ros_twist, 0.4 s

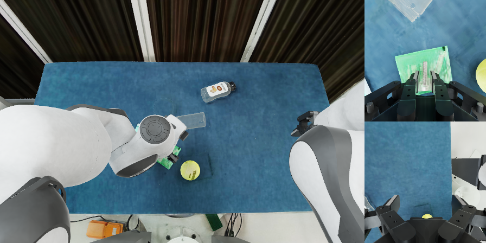R 331 -253 307, -1 1 -100, -100 1 1, 85. L 380 94 31, 9 1 -100, -59 -80 -6, 19. Camera 173 26 880, 36 1 -93, 6 -100 1

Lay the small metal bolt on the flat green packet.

right_twist: {linear: {x: 0.000, y: 0.000, z: 0.000}, angular: {x: 0.00, y: 0.00, z: 0.00}}
right_gripper: {position: 0.085}
left_twist: {linear: {x: -0.001, y: 0.003, z: 0.024}, angular: {x: 0.00, y: 0.00, z: 0.00}}
left_gripper: {position: 0.030}
